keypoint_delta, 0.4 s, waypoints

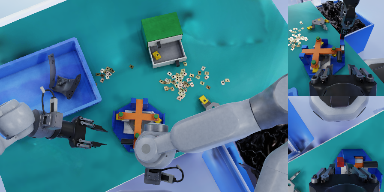R 32 1148 177, 0 99 17, -100 -1 5, 27. L -123 1120 200, 71 70 -5, -6 -1 -100, 40. Camera 1254, 0 96 29, 100 0 0

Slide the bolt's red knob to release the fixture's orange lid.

R500500500504500500496500500 L507495509480520529490508474
